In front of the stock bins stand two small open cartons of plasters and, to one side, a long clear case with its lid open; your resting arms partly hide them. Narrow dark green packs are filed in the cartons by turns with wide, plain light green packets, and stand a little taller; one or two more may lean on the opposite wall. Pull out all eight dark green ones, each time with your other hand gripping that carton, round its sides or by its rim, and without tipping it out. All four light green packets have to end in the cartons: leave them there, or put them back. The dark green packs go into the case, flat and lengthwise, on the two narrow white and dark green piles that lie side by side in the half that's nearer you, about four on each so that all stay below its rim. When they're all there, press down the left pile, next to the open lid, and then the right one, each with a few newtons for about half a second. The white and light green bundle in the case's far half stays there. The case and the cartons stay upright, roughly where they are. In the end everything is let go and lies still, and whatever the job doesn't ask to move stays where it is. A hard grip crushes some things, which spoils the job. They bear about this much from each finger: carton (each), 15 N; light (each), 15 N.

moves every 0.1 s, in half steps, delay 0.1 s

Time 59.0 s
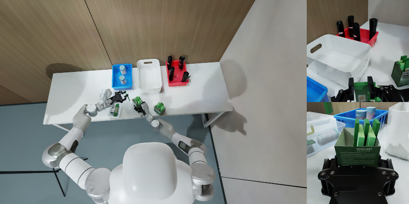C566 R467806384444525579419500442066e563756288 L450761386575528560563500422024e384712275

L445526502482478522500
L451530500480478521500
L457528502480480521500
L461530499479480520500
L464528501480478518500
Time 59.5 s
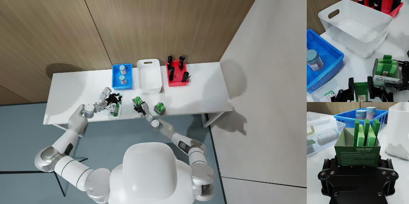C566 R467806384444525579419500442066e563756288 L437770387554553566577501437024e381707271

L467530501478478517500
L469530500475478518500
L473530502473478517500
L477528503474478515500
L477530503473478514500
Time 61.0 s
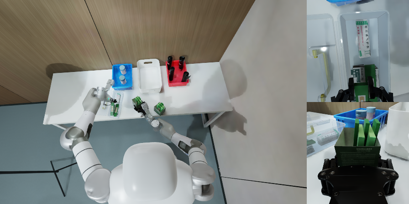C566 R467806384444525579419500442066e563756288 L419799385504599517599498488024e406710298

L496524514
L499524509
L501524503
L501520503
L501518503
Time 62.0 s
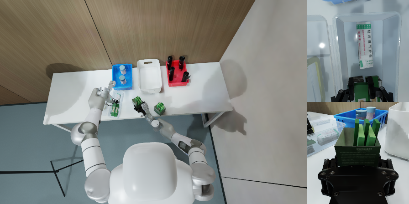C566 R467806384444525579419500442066e563756288 L419807388503599516599499489024e416712303

hold
hold
hold
hold
L502498501501500503514
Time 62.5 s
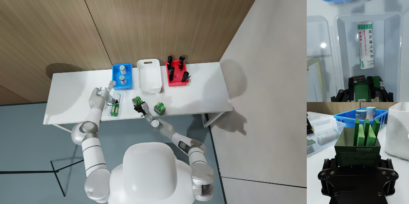C566 R467806384444525579419500442066e563756288 L419807388502599516599499489024e416711303

L502496501501500503510
L507466500504502498506
L505438499508504498500
L523430497521512496500
L544440494529520494500
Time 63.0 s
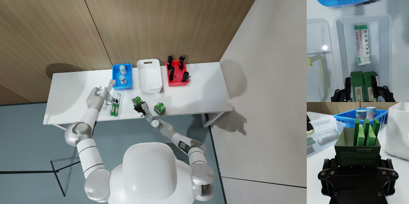C566 R467806384444525579419500442066e563756288 L422798388503597524599501484034e408706299

L553456486530522493500e426468448
L552466487533522492500e442478453
L549478485531522491500
L549486485530520490500
L546492486528520489500
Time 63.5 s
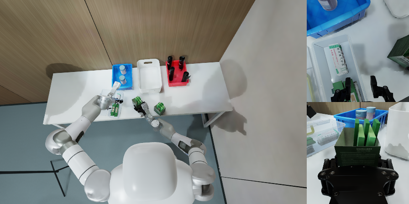C566 R467806384444525579419500442066e563756288 L436789387518585550594501465034e392702288

L544496485526520488500
L541498487527520486500
L541502487527520486500
L535506489526520485500
L536504491525520482500
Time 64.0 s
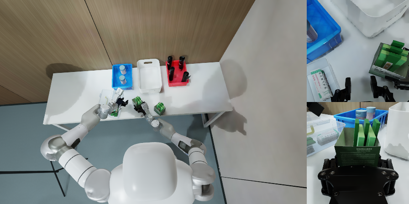C566 R467806384444525579419500442066e563756288 L449786385540565565584501446034e387705281

L532506494525518482500
L531508495524518484500
L531512495523520481500
L532510498522520479500e517550503
L528512501520518479500
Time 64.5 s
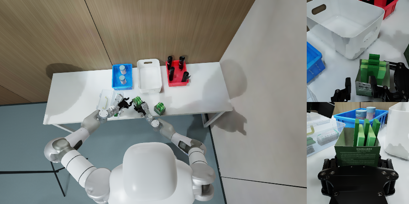C566 R467806384444525579419500442066e563756288 L457785385561542567574501432034e389712281

L529512502521518478500
L528512503521518478500
L525514506515516479500
L513510506507508488500
L509510508503500495500
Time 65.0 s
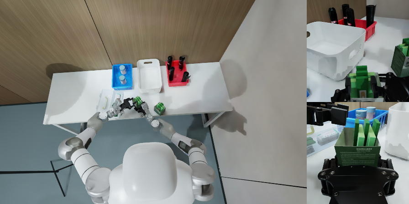C566 R467806384444525579419500442066e563756288 L464787385578518560561501421034e397726285

L511506509502500497500
L515506507
L514504508502500497500
L511504509
L514508508502500497500
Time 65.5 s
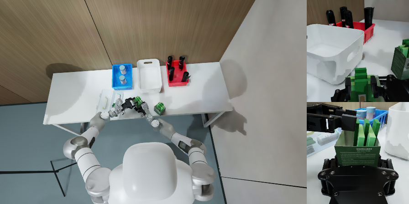C566 R467806384444525579419500442066e563756288 L467788386579515559560502420034e401729286

L509504505
L505502503
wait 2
L498498503
L498498503
hold
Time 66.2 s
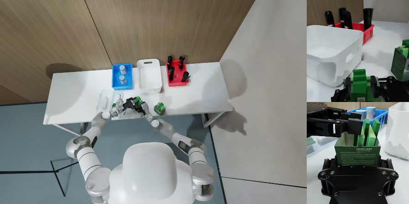C566 R467806384444525579419500442066e563756288 L468789387579514559560502420034e404730287

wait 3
L500500500498500499492
L500500500498500499492
L501498498500500500484
L500498500500500500484
L502468501500500500486
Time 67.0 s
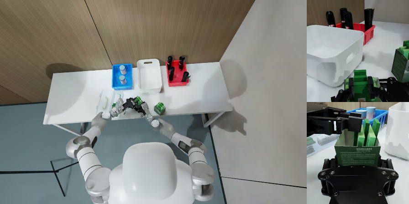C566 R467806384444525579419500442066e563756288 L469789387579514559560501420023e402728287

L504436505500500500492
L505400508502500501492
L507386507502500501492
L506378509
L507380507
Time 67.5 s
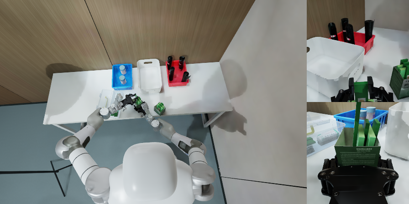C566 R467806384444525579419500442066e563756288 L470767388579515559560500420023e394719285

L503424507e481478486
L501470503e494500491
hold
hold
hold
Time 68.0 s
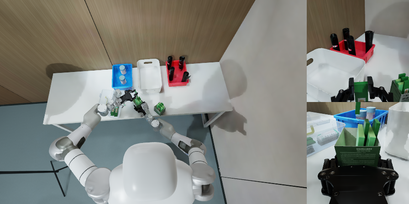C566 R467806384444525579419500442066e563756288 L471758389579514560560501420023e390714282

hold
L471506498493494507509
L440510498489486514500
L451502500494490510500
L459508498491490511500
L450522498486486515500
L437524496484482518500
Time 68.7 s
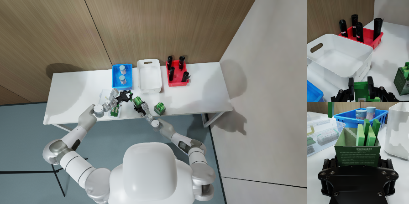C566 R467806384444525579419500442066e563756288 L458762389569529566569500427024e386710278

L439528496481480519500
L445528497480480518500
L452528499480480518500
L454530498478480517500
L457530497476480516500
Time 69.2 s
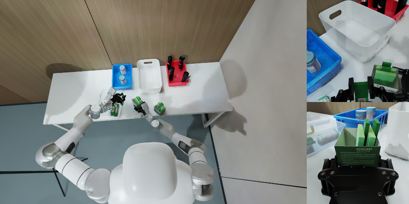C566 R467806384444525579419500442066e563756288 L444771388550553569581500441024e383705274

L459532498476478516500e502500504
L465532500476478516500e507504511
L473536498473480514500
L472536499471480513500
L475532503474478512500
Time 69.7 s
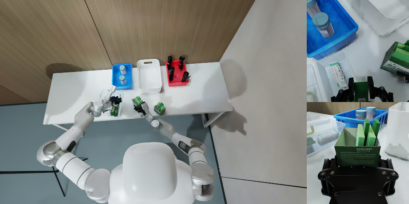C566 R467806384444525579419500442066e563756288 L433782387527575560591500459024e385705278

L479532504472478511500
L485534502470480510500
L485532505471480508500
L488534504473480507500
L491534504473480507500
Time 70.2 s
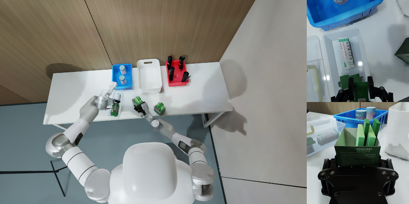C566 R467806384444525579419500442066e563756288 L427791386509591541598500479024e394706288

L495542501474484505500
L501544503479490504500
L500540500485494502500
L500532500487496502500
L498522499490496501500
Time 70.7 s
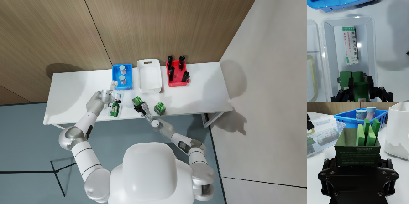C566 R467806384444525579419500442066e563756288 L425801386503597524599500488024e404709297

L502518501
L503518502
L501518503e513494510
L501516503e513492510
L497512505
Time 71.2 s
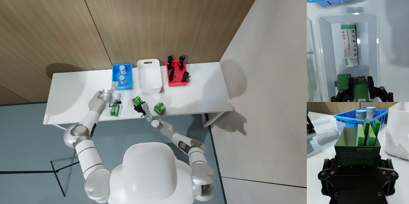C566 R467806384444525579419500442066e563756288 L426805386503597522599499489024e409711299

L500512504
L502510501
L500506500
hold
hold
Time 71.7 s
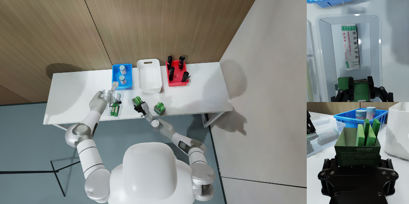C566 R467806384444525579419500442066e563756288 L426807387503597522599499489024e410711300

hold
hold
L500498500500500500514
L500496500500500500510
L500468500504502500506
L500440500507504500500
